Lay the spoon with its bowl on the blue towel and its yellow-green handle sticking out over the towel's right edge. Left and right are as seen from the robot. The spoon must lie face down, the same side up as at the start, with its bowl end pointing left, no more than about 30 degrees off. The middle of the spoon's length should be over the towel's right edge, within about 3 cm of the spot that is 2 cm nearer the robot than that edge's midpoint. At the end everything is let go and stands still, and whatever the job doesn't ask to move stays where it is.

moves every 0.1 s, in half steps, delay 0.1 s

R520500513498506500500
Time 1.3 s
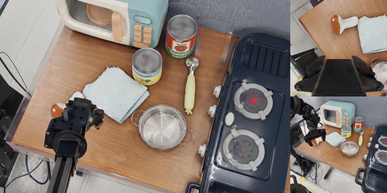C566 R466695320488597520423503436052

R539504522492512499500
R555504533490520498500
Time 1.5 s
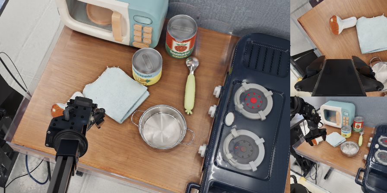C566 R467695321488597520422504437052

R561508536486522498500
R558508531486518498500
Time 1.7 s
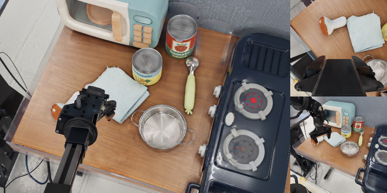C566 R473694326490598519417502444052

R557508533488518498500
R563508534488522498500
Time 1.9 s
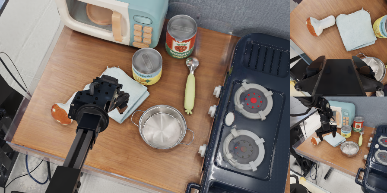C566 R478694330491598516414501449052

R558510531488520498500
R556512529486520498500
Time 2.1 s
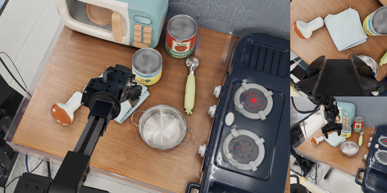C566 R484694334493599514410500456052

R559512534486520498500
R558512531488518498500
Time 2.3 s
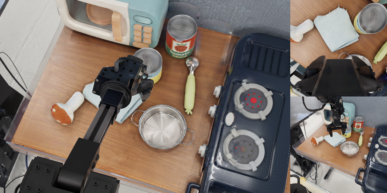C566 R488694336494599512408499461052

R558514531488518500495
R559514534488520500495
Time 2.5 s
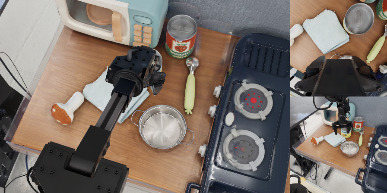C566 R495694341495599509405498469052

R556514531488520498500
R556518529488520498500
